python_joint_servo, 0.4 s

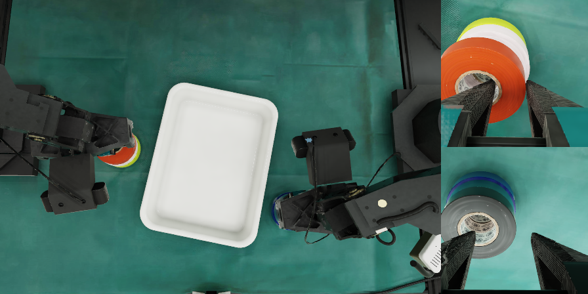R joints 27 3 30 -1 58 109, -148 -181 84, 2 -1 -100, 15 -99 1, 45. L joints -9 -7 43 0 54 72, -40 206 74, -1 0 -100, -15 99 0, 24. Camera -137 3 676, 16 -3 -99, 1 -100 3
right.servo_j([0.476, 0.051, 0.522, -0.016, 1.008, 1.906])
right.gripper.move(0.045)
left.servo_j([-0.158, -0.125, 0.750, 0.003, 0.935, 1.257])
left.gripper.move(0.024)

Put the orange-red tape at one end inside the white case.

right.gripper.move(0.046)
left.servo_j([-0.077, 0.017, 0.496, 0.005, 1.024, 1.333])
left.gripper.move(0.010)
